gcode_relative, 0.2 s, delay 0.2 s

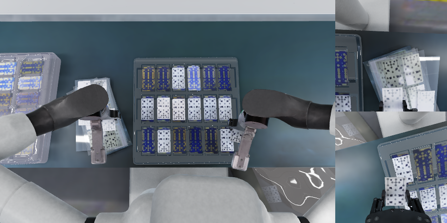R 262 -181 80, -7 -2 -100, 24 97 -4, 43. L 305 258 55, 0 0 -100, -7 100 0, 43. Camera 131 55 1137, 18 0 -98, 0 -100 0

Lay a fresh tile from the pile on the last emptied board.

T1 G91 G1 X-7.5 Y-26.0 Z0.4 A-0.3 B0.9 C-2.9 S36.1
T2 G91 G1 X-6.2 Y-7.3 Z0.8 A0.1 B0.0 C-0.1 S36.0
